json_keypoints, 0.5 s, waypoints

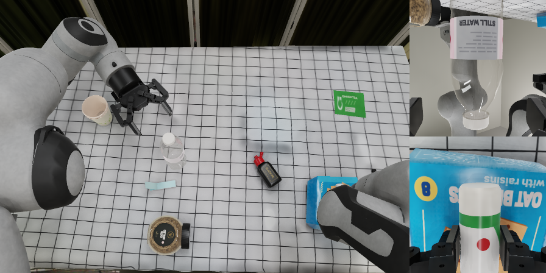R 358 -379 71, 0 -1 -100, -4 100 -1, 31. L 515 129 169, -75 -65 -14, 65 -76 0, 85. Camera 238 -23 862, 34 3 -94, 7 -100 0
{"right": {"points": [357.8, -377.6, 191.3, 359.3, -404.2, 71.6, 357.2, -353.4, 71.0]}, "left": {"points": [605.1, 206.4, 186.5, 549.5, 89.2, 169.3, 481.1, 168.2, 169.5]}}

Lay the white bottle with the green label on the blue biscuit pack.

{"right": {"points": [361.0, -381.5, 186.8, 361.8, -391.8, 66.8, 360.9, -371.8, 66.7]}, "left": {"points": [605.3, 206.3, 186.7, 549.8, 88.9, 169.5, 481.1, 168.3, 169.7]}}
